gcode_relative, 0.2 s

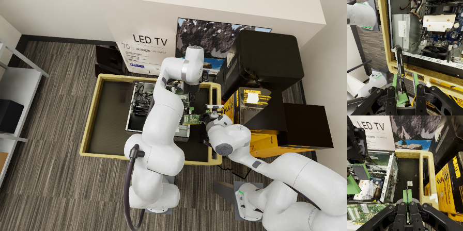R 470 36 294, 72 7 -69, 10 -99 0, 3. L 492 139 314, -52 -5 -86, 85 4 -52, 34. Camera 146 218 1218, 30 2 -95, 7 -100 0

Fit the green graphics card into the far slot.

T1 G91 G1 X0.0 Y0.0 Z0.0 A0.0 B0.0 C0.0 S0.3
T2 G91 G1 X0.4 Y-0.8 Z-0.6 A-0.2 B-0.2 C0.1 S34.0
